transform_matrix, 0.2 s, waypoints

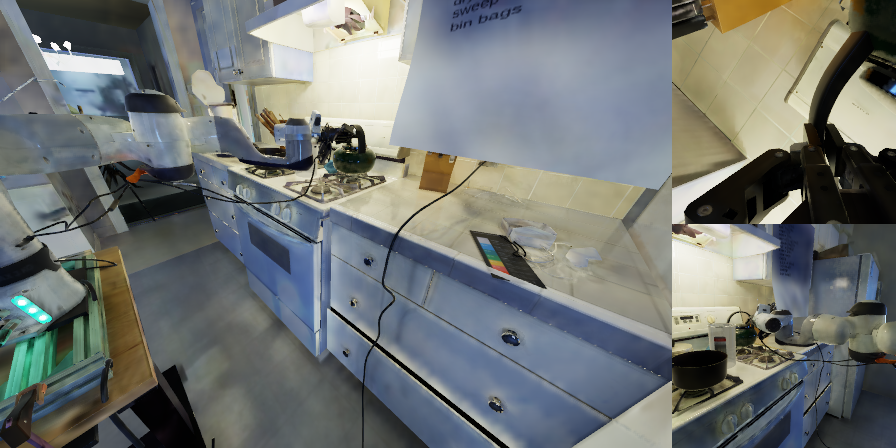R 991 -75 206, 88 -47 0, 38 72 -58, 11. Camera 207 -698 310, 64 60 -48, 69 -72 2
matrix: -0.275 0.383 0.882 0.991 -0.506 0.722 -0.471 -0.075 -0.818 -0.576 -0.005 0.206; gripper: 0.011

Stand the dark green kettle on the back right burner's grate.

matrix: -0.276 0.380 0.883 0.992 -0.508 0.722 -0.470 -0.075 -0.816 -0.579 -0.006 0.198; gripper: 0.000
